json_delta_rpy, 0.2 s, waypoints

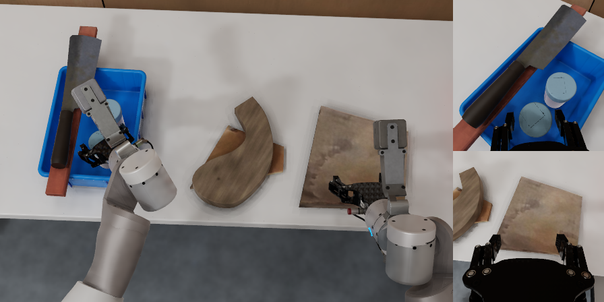R 526 -218 149, 68 8 -73, 12 -99 0, 72. L 601 246 102, 56 49 -67, 65 -76 0, 58. Camera 115 -13 1123, 42 2 -91, 5 -100 0

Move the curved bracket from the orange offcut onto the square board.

{"right": {"position": {"x": 35.5, "y": 51.4, "z": -20.7}, "rotation": {"roll": -0.1, "pitch": 3.5, "yaw": -3.0}}, "left": {"position": {"x": -14.1, "y": 6.3, "z": 33.3}, "rotation": {"roll": 0.6, "pitch": -1.9, "yaw": -11.3}, "grip": 0.82}}
